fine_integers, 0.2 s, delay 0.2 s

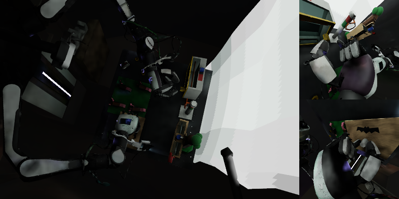R 387 -151 55, -18 1 -98, 1 -100 -1, 18, tips 20 93 72, 20 50 76, 16 74 8, 35 72 0, 52 73 -14. L 554 92 132, 70 10 -71, 13 -99 0, 32, tips 33 -98 69, 30 -39 70, 21 -72 11, 36 -69 -3, 50 -67 -14. Camera 531 -268 1162, -7 25 -97, 97 26 0
38715,-15107,5524,-31209,-104,2816,1779,1988,9343,7160,2014,5024,7586,1593,7430,846,3518,7245,-40,5152,7310,-1411,55389,9203,13245,-28470,-1870,-11832,3235,3288,-9781,6883,3031,-3852,7040,2053,-7180,1150,3564,-6946,-296,5005,-6745,-1444

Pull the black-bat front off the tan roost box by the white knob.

38619,-15285,3596,-31259,21,3091,0,1983,9413,7173,2013,4970,7605,1593,7430,846,3517,7245,-40,5153,7311,-1409,55393,9208,13244,-28474,-1871,-11830,3791,3289,-9695,6863,3031,-3860,7038,2054,-7180,1150,3564,-6946,-296,5003,-6745,-1446
